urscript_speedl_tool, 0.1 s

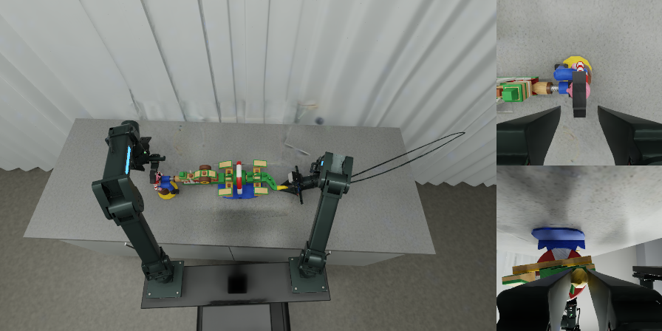R 144 1053 436, -90 43 -3, 3 0 -100, 18. L -405 911 460, 1 100 -1, -100 0 -1, 45. Camera 1137, -1 89 46, 100 1 0

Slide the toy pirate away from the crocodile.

speedl(in_tool([0.000, 0.000, 0.000, 0.00, 0.00, 0.00]), a=5) # right
rq_move(249) # right
speedl(in_tool([0.000, 0.002, 0.047, -0.01, -0.01, -0.04]), a=5) # left
rq_move(117) # left
